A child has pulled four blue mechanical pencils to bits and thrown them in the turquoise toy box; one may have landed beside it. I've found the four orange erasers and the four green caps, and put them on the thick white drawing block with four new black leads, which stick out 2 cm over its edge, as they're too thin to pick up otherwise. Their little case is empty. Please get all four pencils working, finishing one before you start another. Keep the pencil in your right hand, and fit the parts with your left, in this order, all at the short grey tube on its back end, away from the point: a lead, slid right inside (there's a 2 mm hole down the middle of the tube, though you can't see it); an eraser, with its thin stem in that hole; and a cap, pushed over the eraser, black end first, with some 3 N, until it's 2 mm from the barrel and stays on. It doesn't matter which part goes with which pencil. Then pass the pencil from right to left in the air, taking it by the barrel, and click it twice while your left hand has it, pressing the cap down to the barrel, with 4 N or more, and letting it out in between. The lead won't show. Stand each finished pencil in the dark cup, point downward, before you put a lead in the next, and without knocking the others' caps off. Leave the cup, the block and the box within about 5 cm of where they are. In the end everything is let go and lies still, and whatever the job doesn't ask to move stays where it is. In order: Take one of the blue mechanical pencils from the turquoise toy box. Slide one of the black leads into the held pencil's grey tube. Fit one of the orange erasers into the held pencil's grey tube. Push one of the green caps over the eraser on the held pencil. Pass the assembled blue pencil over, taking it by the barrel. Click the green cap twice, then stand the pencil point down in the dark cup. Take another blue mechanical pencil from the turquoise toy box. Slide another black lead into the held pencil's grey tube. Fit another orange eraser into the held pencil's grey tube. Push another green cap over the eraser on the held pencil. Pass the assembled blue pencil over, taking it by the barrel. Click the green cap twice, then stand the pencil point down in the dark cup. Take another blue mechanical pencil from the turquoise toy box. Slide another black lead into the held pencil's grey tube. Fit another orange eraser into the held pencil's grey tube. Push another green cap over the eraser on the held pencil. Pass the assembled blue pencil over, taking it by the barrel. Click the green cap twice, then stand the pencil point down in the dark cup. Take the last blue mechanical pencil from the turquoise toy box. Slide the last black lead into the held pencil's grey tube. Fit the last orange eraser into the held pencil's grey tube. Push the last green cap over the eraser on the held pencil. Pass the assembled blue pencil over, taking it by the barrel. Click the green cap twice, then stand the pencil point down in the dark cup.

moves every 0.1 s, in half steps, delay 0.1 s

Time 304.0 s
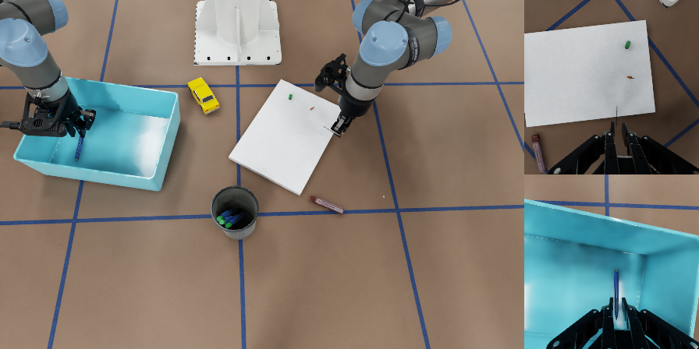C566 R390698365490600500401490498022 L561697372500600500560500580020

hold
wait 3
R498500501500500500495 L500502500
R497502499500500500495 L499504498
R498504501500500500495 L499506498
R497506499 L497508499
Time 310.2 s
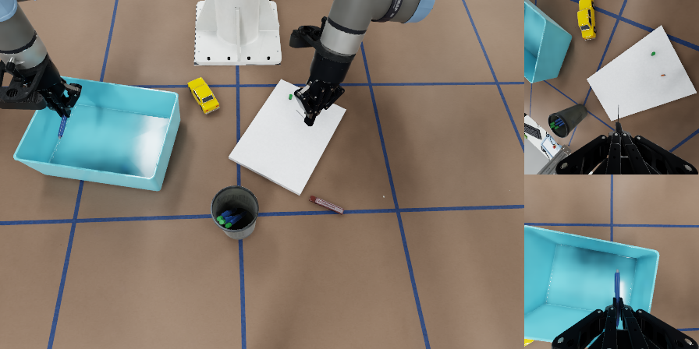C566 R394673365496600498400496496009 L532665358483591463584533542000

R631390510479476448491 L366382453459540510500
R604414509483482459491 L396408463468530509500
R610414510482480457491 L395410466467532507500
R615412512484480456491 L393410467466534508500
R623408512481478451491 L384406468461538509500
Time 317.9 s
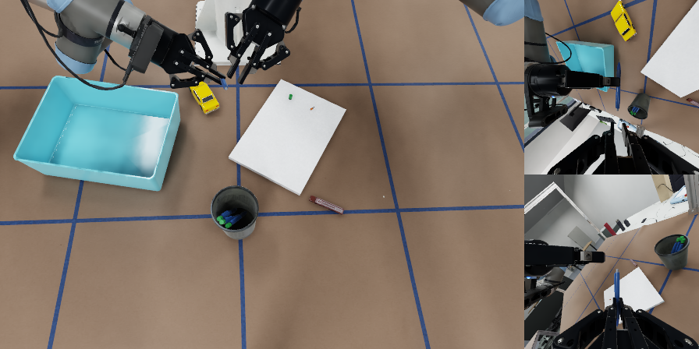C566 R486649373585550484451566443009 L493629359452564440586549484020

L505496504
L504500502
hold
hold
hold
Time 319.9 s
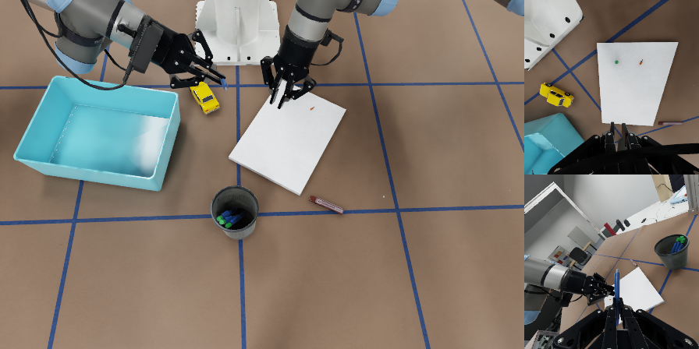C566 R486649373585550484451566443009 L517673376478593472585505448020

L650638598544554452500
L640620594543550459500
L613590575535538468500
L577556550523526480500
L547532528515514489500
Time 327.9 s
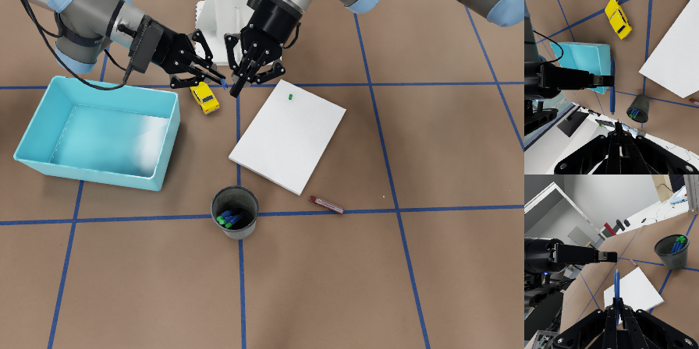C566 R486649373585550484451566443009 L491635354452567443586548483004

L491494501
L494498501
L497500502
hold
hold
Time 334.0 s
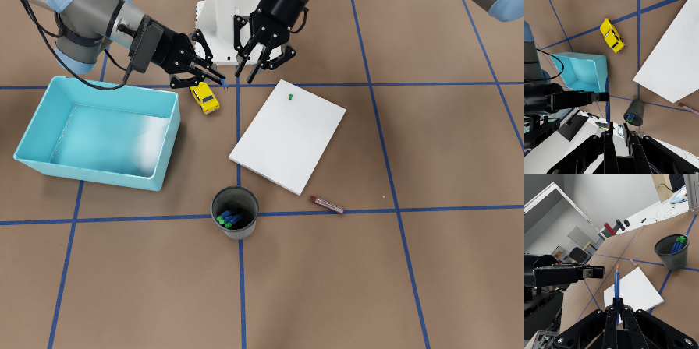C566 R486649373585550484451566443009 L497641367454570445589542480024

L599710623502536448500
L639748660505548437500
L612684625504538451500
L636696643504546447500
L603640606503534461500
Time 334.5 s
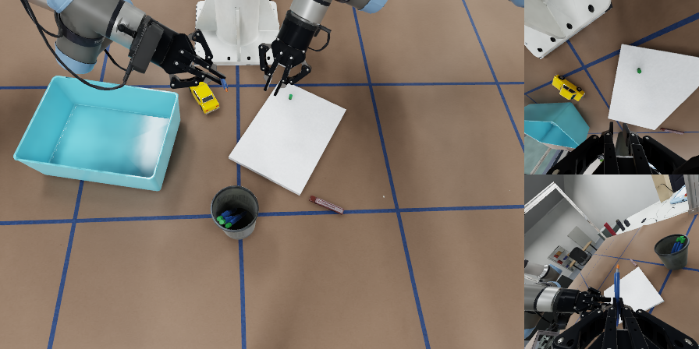C566 R486649373585550484451566443009 L514676387467583455591515461024

L597620596503532466500
L568580565501522478500
L543550542501514486500
L526528524500508493500
L512516514
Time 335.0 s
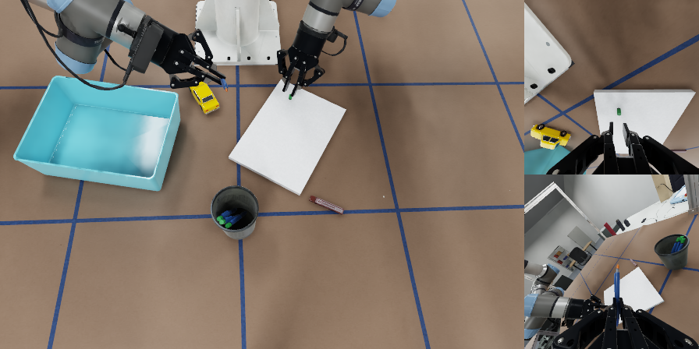C566 R486649373585550484451566443009 L526692400474588460585501448024

L507508508
L505506504
L503504501
hold
hold
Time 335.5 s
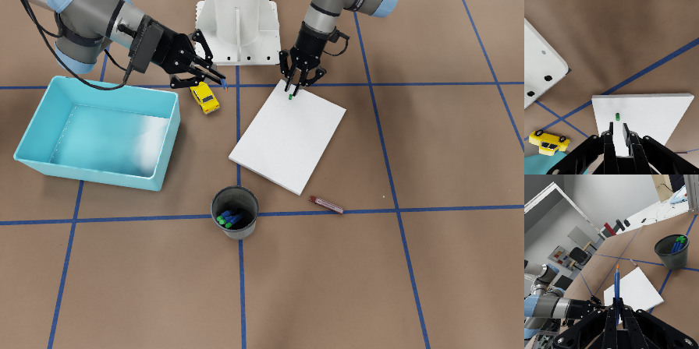C566 R486649373585550484451566443009 L528693401474588460585501447024

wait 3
L498508501
L500528500
L498538501
L498534501
L498524501
L499514503
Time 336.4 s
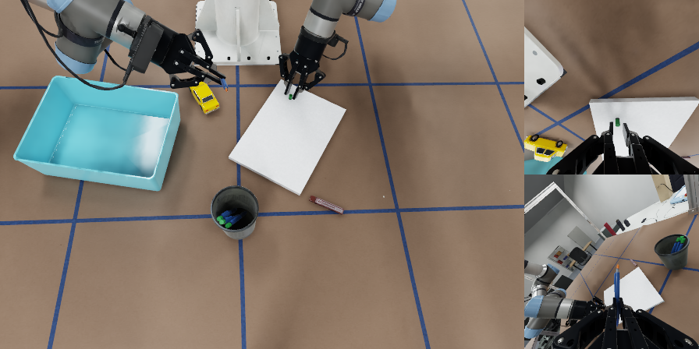C566 R486649373585550484451566443009 L528697401475588460585500447024

L499506503
hold
hold
hold
hold
L500498500500500500476
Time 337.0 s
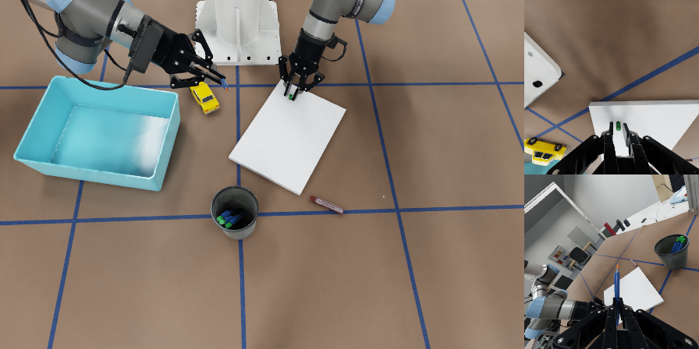C566 R486649373585550484451566443009 L528699401475588460585501447024

L499498498500500500476
L502498499499500498476
hold
L502500499500500500492
L500500500500500500492
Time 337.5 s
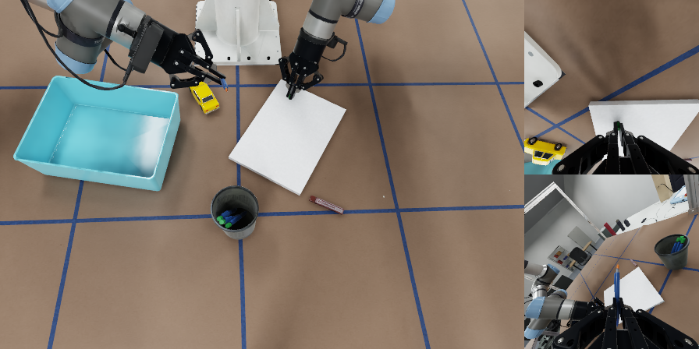C566 R486649373585550484451566443009 L528698401475588460585500447009

L500500500500500500492
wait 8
R502498499495498499491
R503488494483496494491
R507476484463494489491
R508464477444494484491
R507454473428494479491
R503444468421496479491
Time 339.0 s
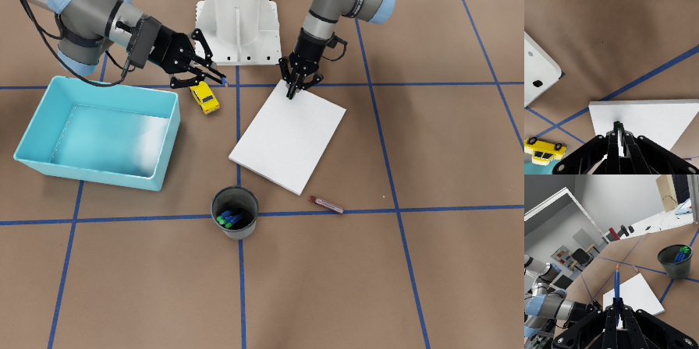C566 R487646371587544480454559434009 L528698401475588460585500447009

R496442470419500480491
R491446473427504482491
R491458480442504487491
R492472486463504492491
R496486493476502495491
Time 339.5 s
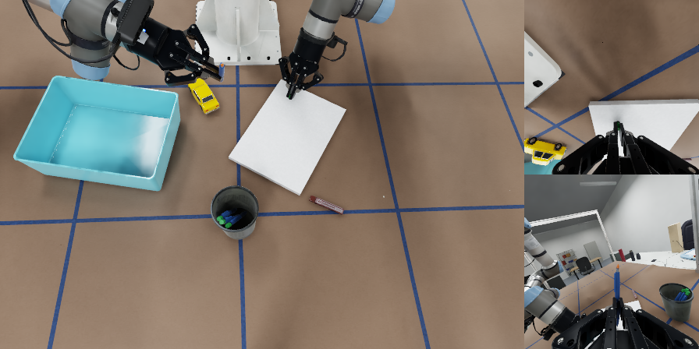C566 R486638366591525466459534415009 L528698401475588460585500447009

R498494497489502497491
hold
hold
hold
hold
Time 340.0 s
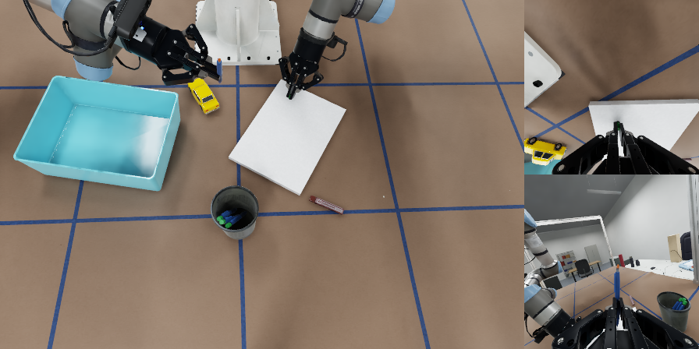C566 R486636365591521464459529413009 L528698401475588460585500447009

hold
L492460491504498500492
L485420479507496500492
L473386462513494502492
L465362448515492503492
L457354437515492503492
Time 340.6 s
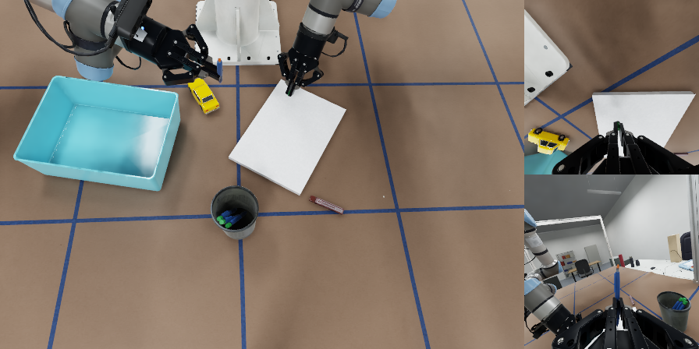C566 R486637366591521464459529413009 L526691399475589462585502448009

L450352430515492503492
L447352424515492503492
L443352422515492503492
L441354419515494503492
L438356418515494503492
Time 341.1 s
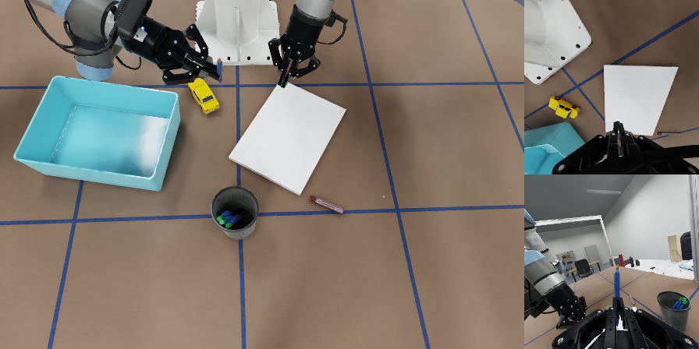C566 R486637366591521464459529413009 L519669389476592469587507452009

L436356417515494503492
L433358416515494503492
L430358416515494503492
L430360416515492503492
L428362417515492503492
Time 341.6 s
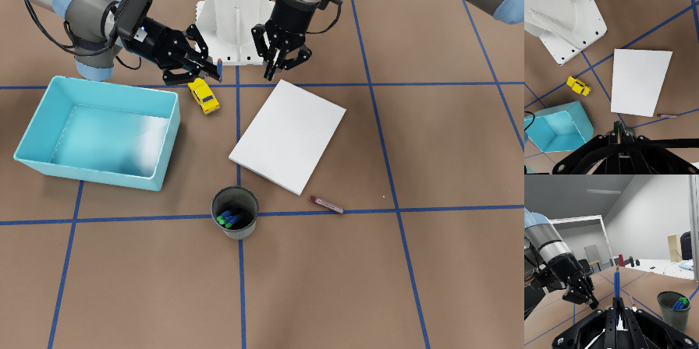C566 R486637366591521464459529413009 L509648376475594476589512455009

L424362417515492503492
L421362419517492502492
L417362421517492502492
L409364430517492502492
L402366439518492503492
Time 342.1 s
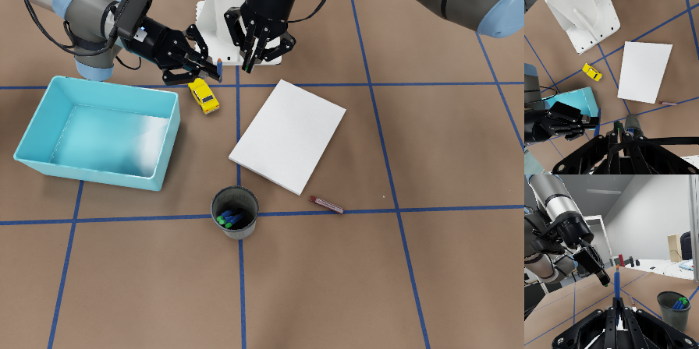C566 R486637366591521464459529413009 L497628364475595483590517460009

L422400457513494502492
L446430471510496501492
L469460483
L485480490
L493490495
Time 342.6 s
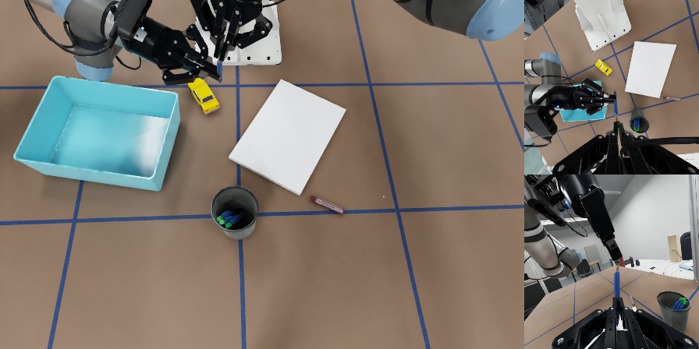C566 R486637366591521464459529413009 L486614358474596488591520464009

L498494497
hold
hold
hold
hold
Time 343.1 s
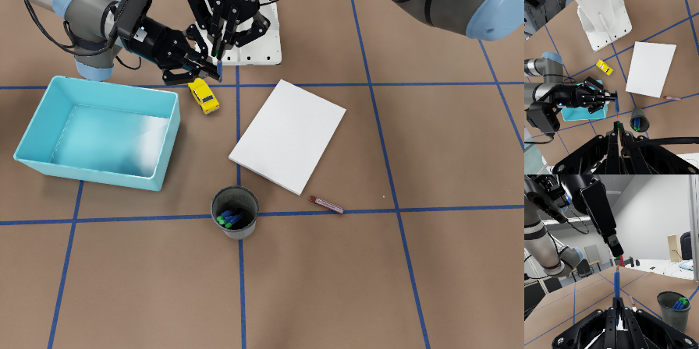C566 R486637366591521464459529413009 L486613357474596489591520464009

hold
L501504502
L501504502
L501508502
L500512504
L499512505
L499512505
L499512505
L499512505
L499512505
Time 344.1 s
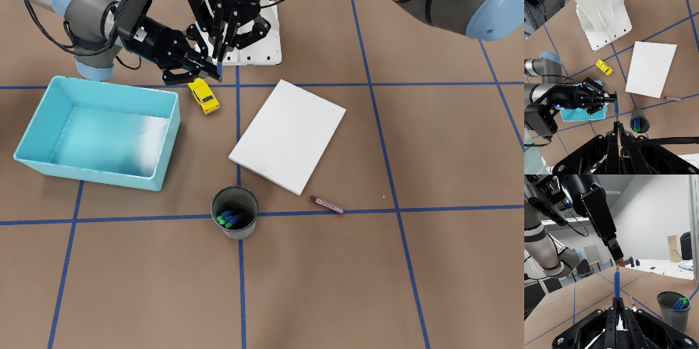C566 R486637366591521464459529413009 L486615358474596489591520464009

L497510506
L498510508
L498510508
L499508505
L499506505
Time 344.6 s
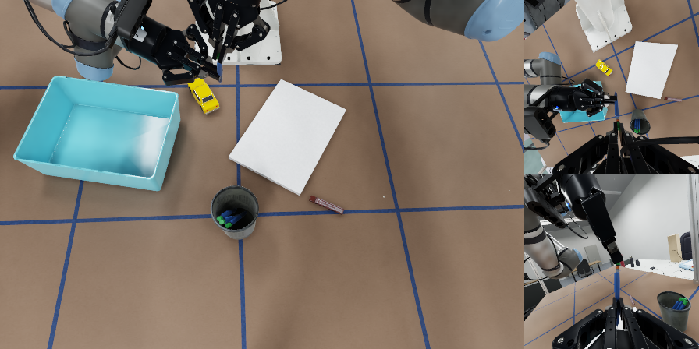C566 R486637366591521464459529413009 L486616358474596489591520464009

L499506505
L499508505
L499508505
L498508504
L498508504
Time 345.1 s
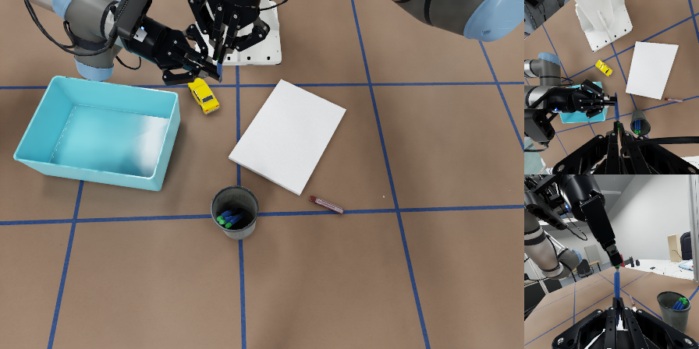C566 R486637366591521464459529413009 L486617359474596489591520464009

L498508504
L498510504
L498510504
L499510503
L499508503
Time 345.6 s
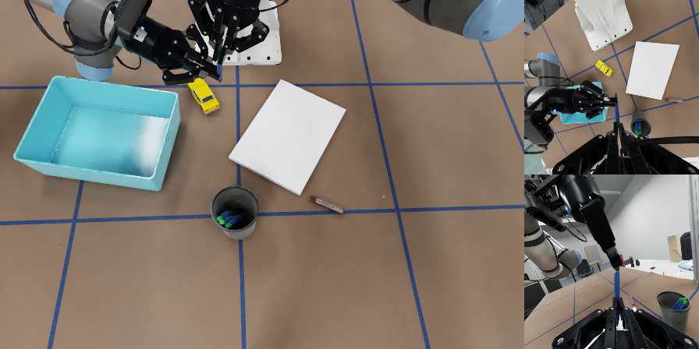C566 R486637366591521464459529413009 L486618359474596489591520464009

L499506503
L499504503
L499504503
hold
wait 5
L500500500500500500516
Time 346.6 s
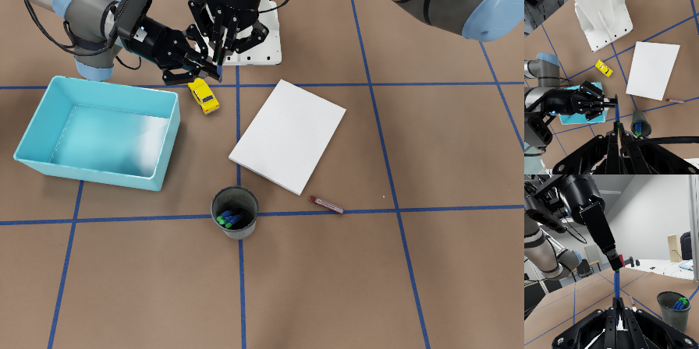C566 R486637366591521464459529413009 L486619360474596489591520464009

L500500500500500500516
L500500500500500500516
L500500500500500500516
L500504500489498504505
L499510503477494509500
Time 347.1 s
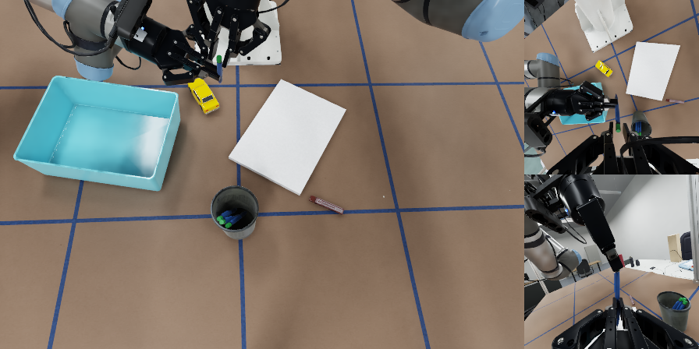C566 R486637366591521464459529413009 L486619360475596489591520464025

L498512504470494513500
L499514505467492515500
L499514505467492515500
L499512505467492515500
L499510505470494513500
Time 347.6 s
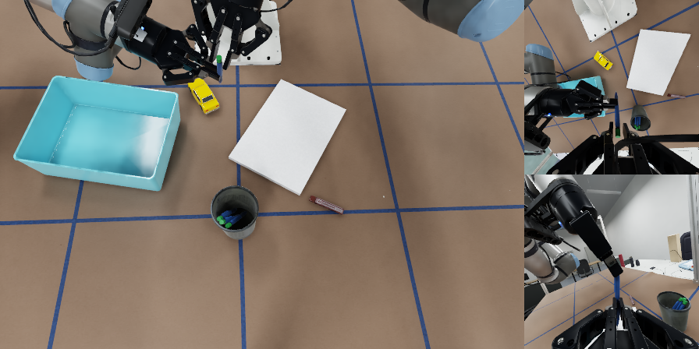C566 R486637366591521464459529413009 L486622361470592475591520464025

L499508505472494512500
L499508505474494511500
L498506504476496510500
L498506504477496509500
L499506503479496508500
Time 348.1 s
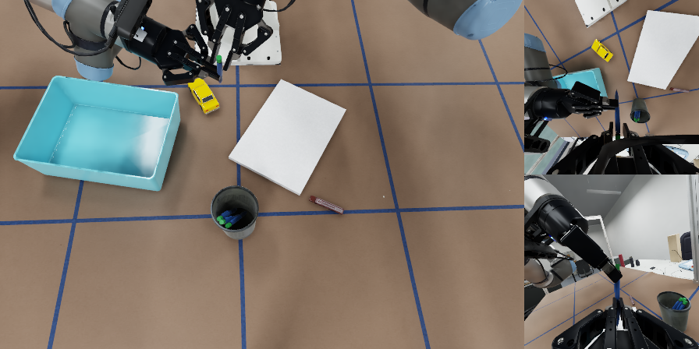C566 R486637366591521464459529413009 L485624361466586461591520464025

L499504503482496508500
L499502503485496506500
L499502503485496506500
L499502503487498505500
L499502503487498505500
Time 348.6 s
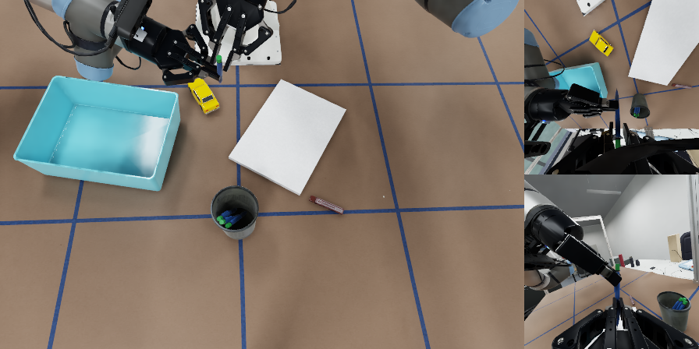C566 R486637366591521464459529413009 L485625362464581453591520464025

L499502503487498505500
L498502501485498506500
L498502501485496506500
L498502501485496506500
L499502503485496506500
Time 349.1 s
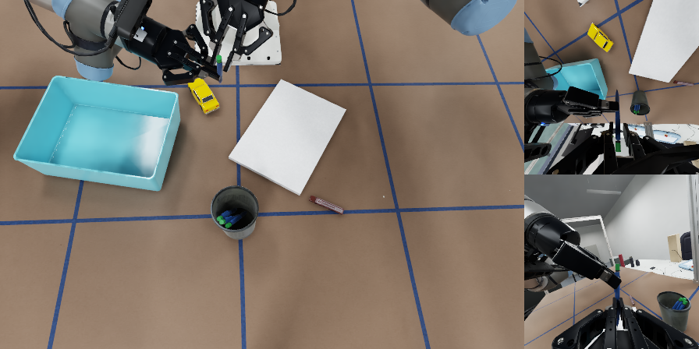C566 R486637366591521464459529413009 L485626362463576447591520464025

L499502503485496506500
L499500503490498506500
L500500500493498504500
hold
hold
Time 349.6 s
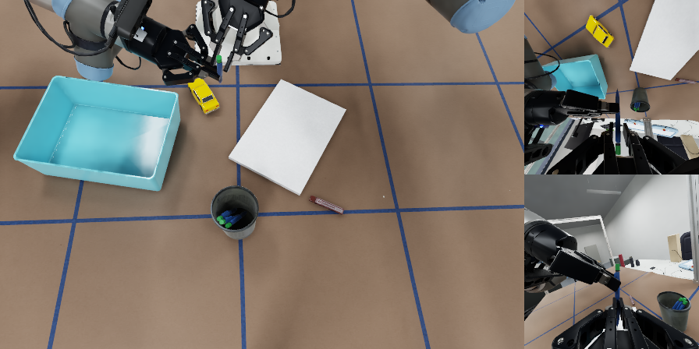C566 R486637366591521464459529413009 L485627363462572442591520464025

hold
hold
hold
hold
L500498500500500500476
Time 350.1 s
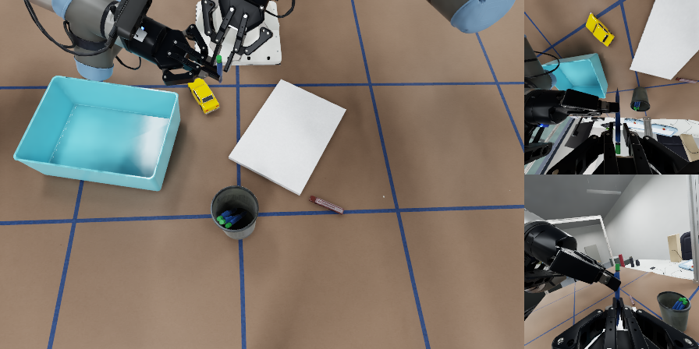C566 R486637366591521464459529413009 L485627363462571441591520465025

L500498500500502500476
L500498500500502500476
hold
L500498500500500500490
L500498500500500500490
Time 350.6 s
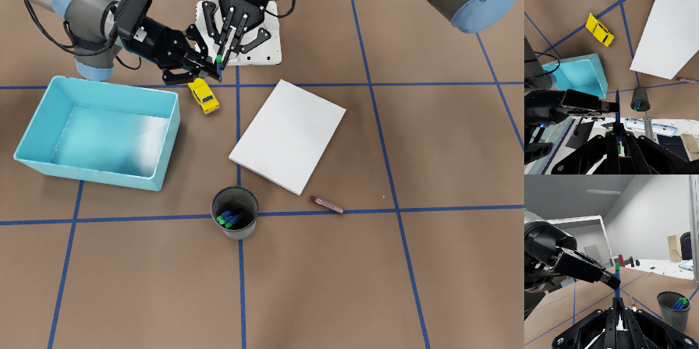C566 R486637366591521464459529413009 L485627363461571441591520464011

L500500500500500500490
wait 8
R500500500500500500515
R498500501500500500515
R498500501500500500515
R498500501500500500515
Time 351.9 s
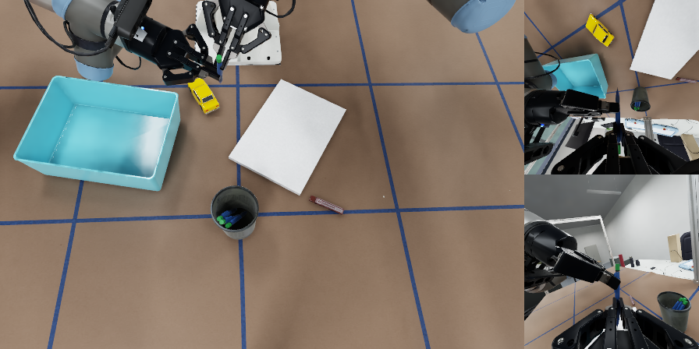C566 R486637366591521464459529413012 L485627363461571441591520464011

R478482510500500500509
R457466518
R459466517
R466472513
R479482508
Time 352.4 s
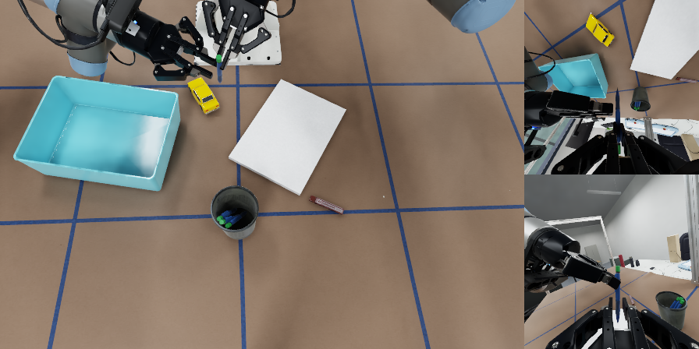C566 R482634367591521464459529413024 L485627363461571441591520464011

R489490504
R495494503
hold
hold
hold
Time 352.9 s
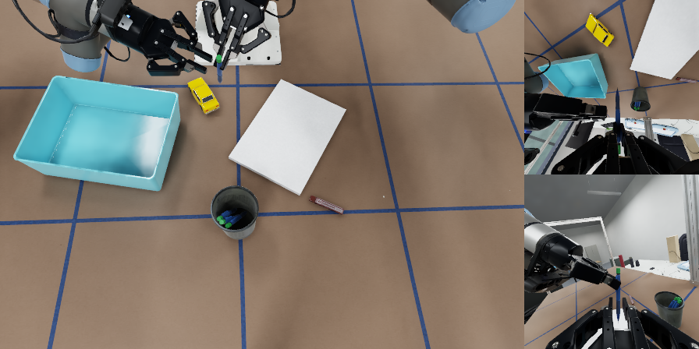C566 R480632368591521464459529413024 L485627363461571441591520464011

hold
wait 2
R499494498510510506476
R495486499520520511476 L500498500498502501490
R492478498532528516476 L500498500494506501490
R490474499539534519490 L500498500491510501490
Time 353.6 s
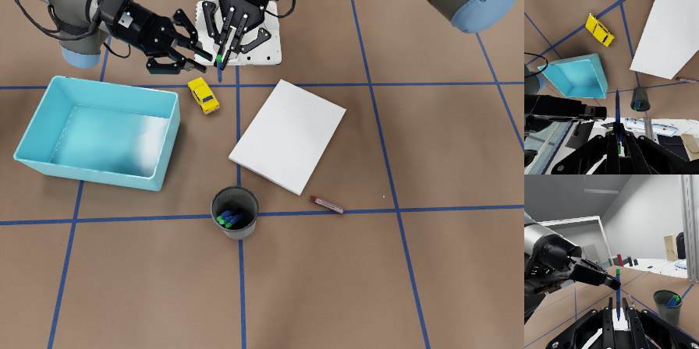C566 R480632368589524462456531416018 L485627363461571441591520464011

R489470497542538520488 L500500500487514501490
R491468496543540522500 L498500501486516499490
R490468494544542521500 L498500501484516500490
R492466493545542522500 L498500501484516500490
R493466492545542522500 L500500500484516500490
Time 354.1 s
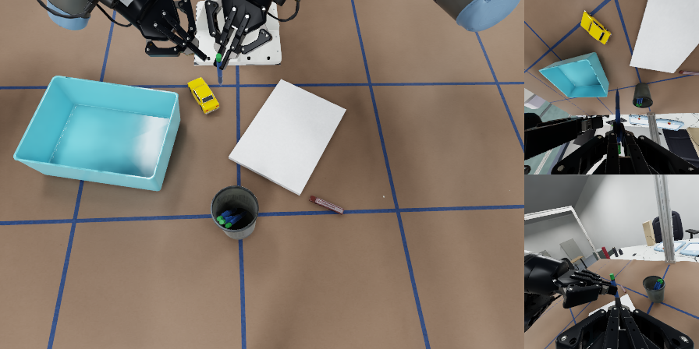C566 R479627367577542452437541434000 L485626363457567440588518456011

R495466491545542522500 L500500500484516500490
R497466490545542522500 L500500500483518498490
R495466487544542523500 L500500500485518497490
R497466488544542521500 L500500500485518497490
R497468488544542521500 L500502500486518499490
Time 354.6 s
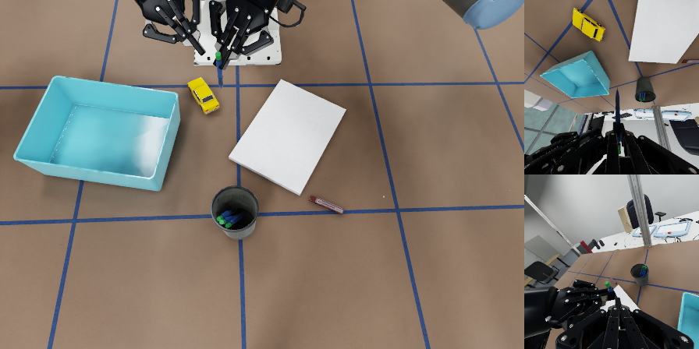C566 R479623366560562450420545460000 L485626363452562438584513447011

R500468488544542521500 L500502500484518500490
R502470487545542522500 L500500500484516500490
R505472488545542522500 L500500500484516500490
R507472489545542522500 L500500500484516500490
R508474491544542523500 L500500500484516500490
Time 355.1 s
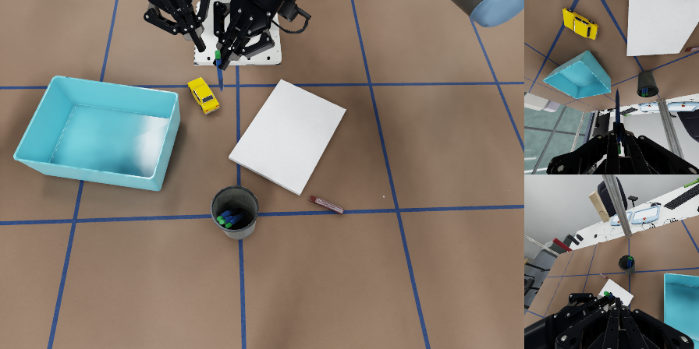C566 R479619364541580456409541489000 L485626363446557438579508439011

R510478490543542522500 L500500500484516500490
R508482491533534518500 L500500500488514500490
R509484492532532516500 L500500500488512500490
R509486492530530515500 L500500500488512500490
R510488494529526513500 L500500500490510499490
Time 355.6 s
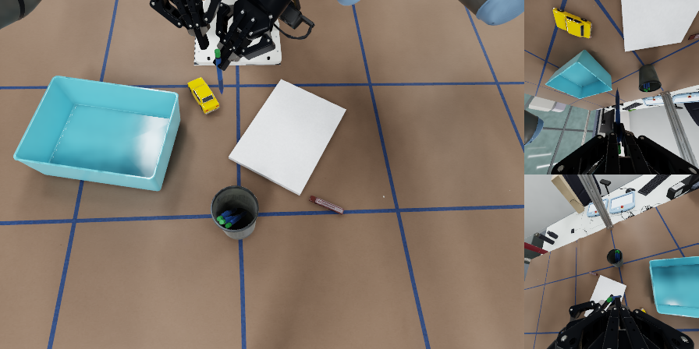C566 R481616363525591467406531514000 L485626363441553438574503433011

R510490494529526513500 L500500500493508500490
R511492496526526513500 L502500499495506499490
R511492496526526513500 L501500497496504500490
R511494496522522510500
R510494497519520510500
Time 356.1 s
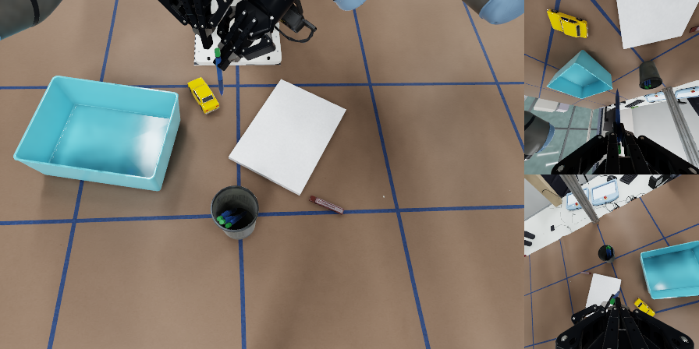C566 R482615363514596478407521531000 L485626363439550439571501430011

R510496497519518510500
R510496497517516509500
R510496497517516509500
R510496497516514507500
R508496498513514506500
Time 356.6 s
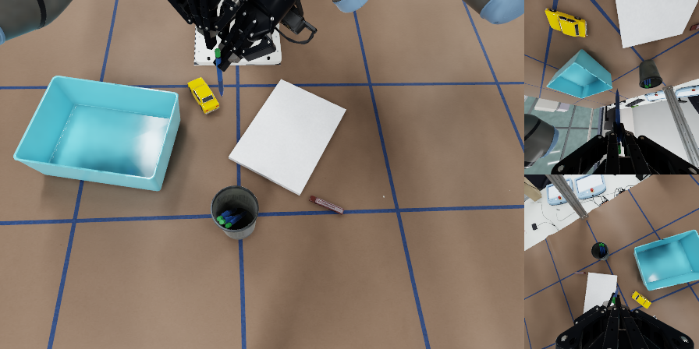C566 R484615362508599486409513541000 L485626363439550439571500429011

R508498498513512506500
R508498498513512506500
R508500498513512506500
R508500498513512506500
R508500498512512505500
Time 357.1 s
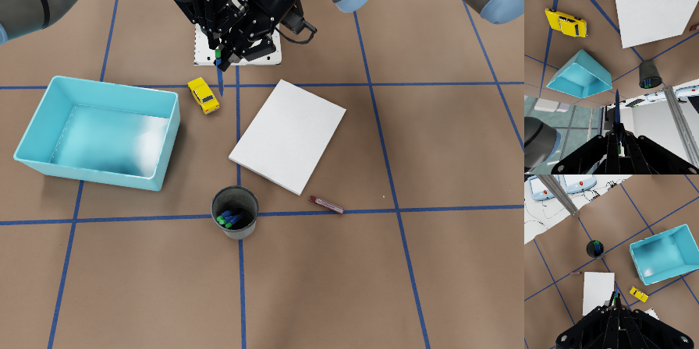C566 R485615362503600493412506547000 L485627362439550439571500429011

R508498498512512505500
R508498498512512505500
R506498499510512506500
R506498499506508503500
R503498498504506502500
